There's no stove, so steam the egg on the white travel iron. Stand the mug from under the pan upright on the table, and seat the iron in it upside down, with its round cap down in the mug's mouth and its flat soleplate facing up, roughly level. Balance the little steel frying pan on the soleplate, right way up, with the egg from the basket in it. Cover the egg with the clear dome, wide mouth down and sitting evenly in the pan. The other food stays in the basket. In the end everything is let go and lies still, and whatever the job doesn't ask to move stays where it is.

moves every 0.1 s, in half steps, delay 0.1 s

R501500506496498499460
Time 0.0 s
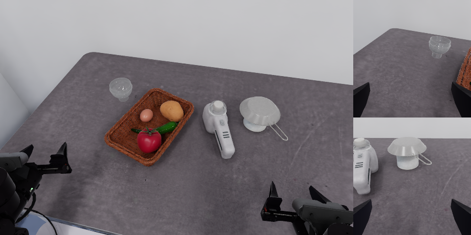C549 R569627312509527596599504490088 L417623338501521598600491501088

R504500513491494497460
R510490531483488495472
R512482547479484494491
R515476560476480492500
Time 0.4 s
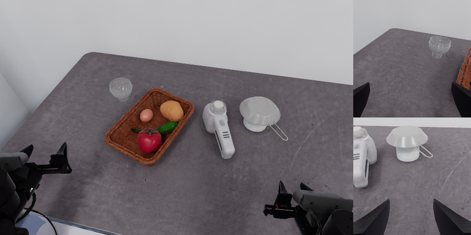C549 R572628318503542591600502496047 L417623338501521598600491501088

R518478566474478490500
R521480571472478489500
R522488569470478491500
R514496542479486494500
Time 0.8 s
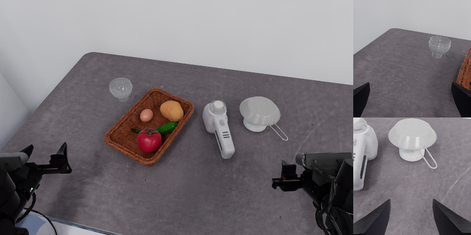C549 R576624331495558582600497508047 L417623338501521598600491501088

R514500542479486496500
R516498556473484495500
R514496546479486496500
R512502543477486494500
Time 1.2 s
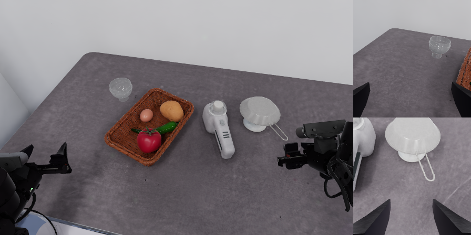C549 R578623340491567573599496516047 L417623338501521598600491501088

R516506554471484495500
R514506544477488496500
R511514537475488494500
R510514543473486495500
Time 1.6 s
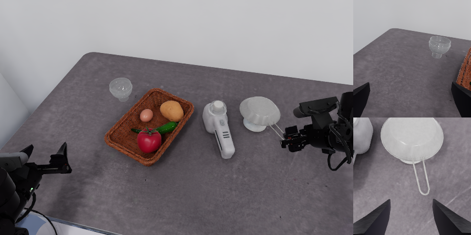C549 R581623349488578562597496524047 L417623338501521598600491501088

R511516541477488494500
R507520529479490496500
R504520524481490497500
R504518522483490497500
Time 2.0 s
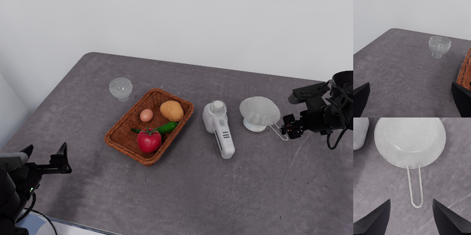C549 R582625358486586550595497533047 L417623338501521598600491501088

R505516515486492499500
R502514512487494498500
R501514508490496500500
R502514510490496500500
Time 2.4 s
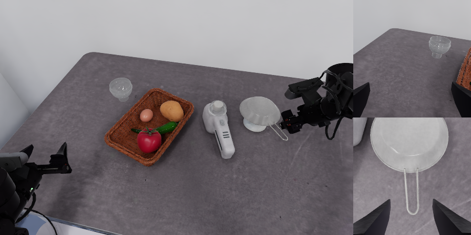C549 R583627360485588545593498536047 L417623338501521598600491501088

R502516510489496498500
R502516510489496498500
R501514506492496499500
R500510502494498501500
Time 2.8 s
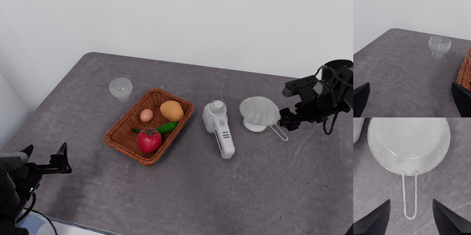C549 R583628363485590541593498538047 L417623338501521598600491501088

R500508500
R500508500
R500508500
R500508498
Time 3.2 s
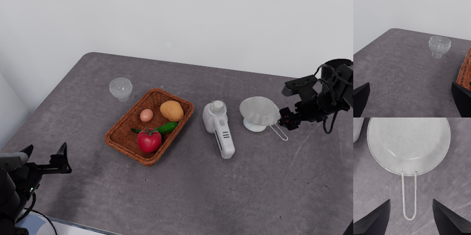C549 R583628363485591540593499538047 L417623338501521598600491501088

R500506498
hold
hold
hold
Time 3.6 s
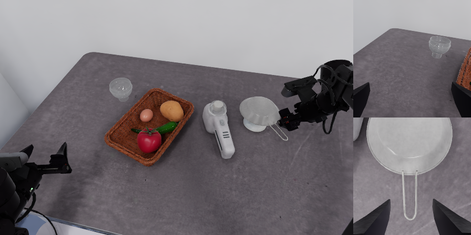C549 R583629362485591539592499538047 L417623338501521598600491501088

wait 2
R497516507
R492534514
R488556524
R487566529
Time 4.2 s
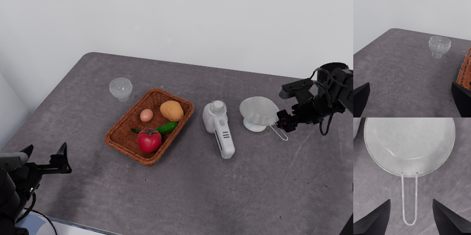C549 R582634364484591538592500539047 L417623338501521598600491501088

R492546522502500498500
R497528515 L510496498497504496460
R498520513 L518494499496506491460
R499518506 L540486497491514481470
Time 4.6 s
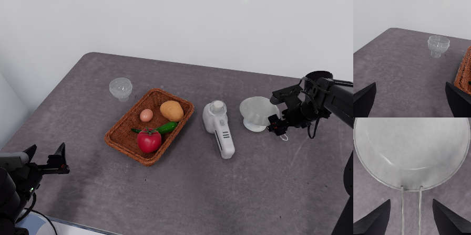C549 R581641368484591539592499540047 L418623338503522598599489499055

R500510502 L556480494487518472489
R500502502500502500460 L568476492486522468500
R500502500500502500460 L571480489486520466500
R502502500500502500468 L544488494490512477500
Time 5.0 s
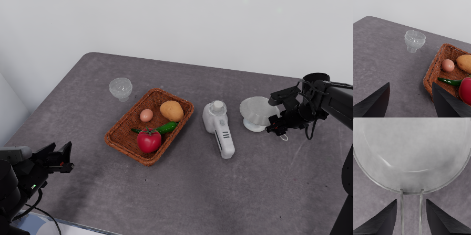C549 R580643368484591539592499539023 L432619336524528593594469485045

R502490502500502500478 L542486495490510479500
R500478502500502500478 L559482491488514476500
R500476500502500500478 L550482493492512479500
R498458500502500502490 L546482496492508477500
